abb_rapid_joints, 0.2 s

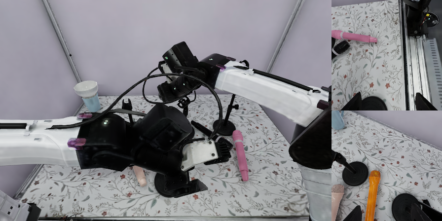R joints 50 123 127 -49 14 12, 395 13 255, 64 37 -68, 53 -85 3, 61. L joints -77 96 83 -31 3 12, 94 -65 224, 11 -72 -68, -99 -3 -12, 66. Camera -91 9 579, 77 2 -64, 2 -100 -1
T_ROB_R: MoveAbsJ [50.2,122.7,126.7,-48.5,13.9,11.7], vmax, fine, tool0;
T_ROB_R: g_MoveTo 60.6;
T_ROB_L: MoveAbsJ [-76.8,96.0,83.2,-30.5,3.5,11.9], vmax, fine, tool0;
T_ROB_L: g_MoveTo 65.7;

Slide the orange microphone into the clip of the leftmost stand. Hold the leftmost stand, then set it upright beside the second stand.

T_ROB_R: MoveAbsJ [53.0,129.6,132.2,-50.9,15.5,17.5], vmax, fine, tool0;
T_ROB_R: g_MoveTo 60.1;
T_ROB_L: MoveAbsJ [-81.7,94.4,76.6,-17.5,-11.4,2.5], vmax, fine, tool0;
T_ROB_L: g_MoveTo 64.6;
